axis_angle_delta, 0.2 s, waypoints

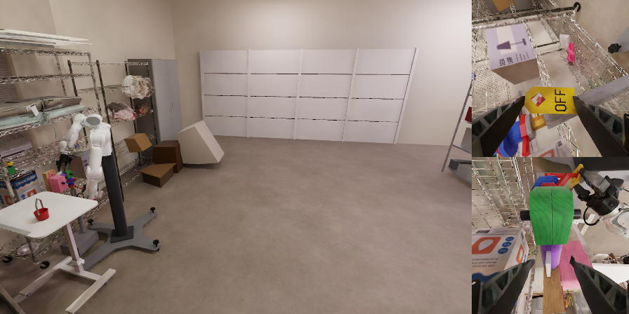R 403 -47 76, 22 49 -85, -86 51 8, 65. L 270 -69 -178, 42 -87 -25, 15 34 -93, 83. Camera -412 2536 1026, -32 -88 -35, -94 35 0

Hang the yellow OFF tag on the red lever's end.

right position: 0.0 0.0 0.0; gripper: 6.6
left position: -0.2 0.1 0.3; rotation: -0.50 -0.82 0.26 0.1; gripper: 4.2
